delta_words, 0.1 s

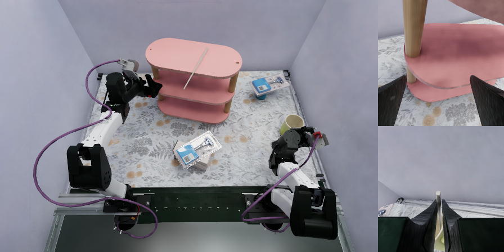R 486 759 429, 91 -6 41, 38 51 -77, 6. L -180 694 632, 52 17 84, 84 -26 -47, 91. Camera 949, -2 86 51, 100 2 0

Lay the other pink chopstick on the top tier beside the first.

R left 1 up 16 near 5 tipnear 7 tipleft 1 close 6
